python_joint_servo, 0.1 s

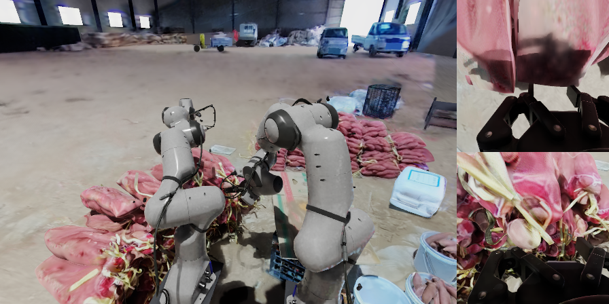R joints 47 20 -7 -132 149 147 32, 455 198 146, 45 72 -53, 75 -62 -20, 88. L joints 35 57 -19 -49 14 100 -33, 697 538 205, -6 -8 -100, -79 62 0, 62. Camera -520 -73 883, 86 25 -45, 28 -96 0
right.servo_j([0.814, 0.343, -0.118, -2.308, 2.601, 2.567, 0.558])
right.gripper.move(0.088)
left.servo_j([0.606, 0.995, -0.339, -0.861, 0.238, 1.738, -0.576])
left.gripper.move(0.062)

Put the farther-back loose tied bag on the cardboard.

right.servo_j([0.813, 0.335, -0.118, -2.314, 2.599, 2.567, 0.559])
right.gripper.move(0.089)
left.servo_j([0.619, 0.975, -0.368, -0.914, 0.191, 1.629, -0.565])
